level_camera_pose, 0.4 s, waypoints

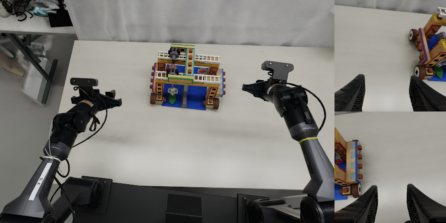R 336 679 383, 12 79 60, 99 -3 -16, 33. L -201 713 374, 18 65 74, 98 -14 -12, 51. Camera 950, 2 92 39, 100 -2 0
R584670346512579560599497484033 L450678344518565574598486488051

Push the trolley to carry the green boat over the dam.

R592670336513579560598498481034 L437680335505573568600495498052
